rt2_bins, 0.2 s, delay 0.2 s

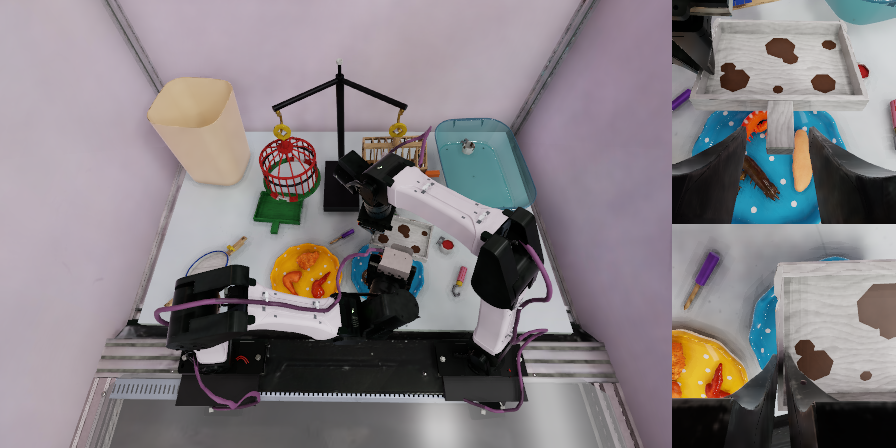R 285 -64 143, 33 -13 -93, -35 -94 1, 4. L 189 -100 151, 92 -33 -21, -34 -94 1, 44. Camera -123 9 849, 51 3 -86, 1 -100 -3

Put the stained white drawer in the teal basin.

0 128 128 128 128 128 128 255 121 146 129 127 132 123 121
